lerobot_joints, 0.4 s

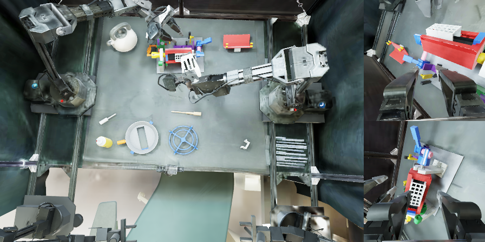R joints 4 14 15 -50 64 7, 117 -45 130, 69 16 -71, -65 -31 -69, 45. L joints 43 18 10 -61 51 149, 233 4 137, -26 -74 -62, -44 66 -61, 29. Camera -291 -28 1016, 18 0 -98, 4 -100 0
{"right_j1.pos": 3.9, "right_j2.pos": 13.5, "right_j3.pos": 14.9, "right_j4.pos": -50.1, "right_j5.pos": 63.8, "right_j6.pos": 7.4, "right_grip.pos": 70, "left_j1.pos": 43.4, "left_j2.pos": 18.1, "left_j3.pos": 10.5, "left_j4.pos": -61.2, "left_j5.pos": 50.8, "left_j6.pos": 148.8, "left_grip.pos": 45}

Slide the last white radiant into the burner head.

{"right_j1.pos": 9.9, "right_j2.pos": 5.6, "right_j3.pos": 26.9, "right_j4.pos": -51.2, "right_j5.pos": 58.6, "right_j6.pos": -2.1, "right_grip.pos": 84, "left_j1.pos": 43.1, "left_j2.pos": 17.2, "left_j3.pos": 10.3, "left_j4.pos": -60.7, "left_j5.pos": 51.5, "left_j6.pos": 147.3, "left_grip.pos": 45}
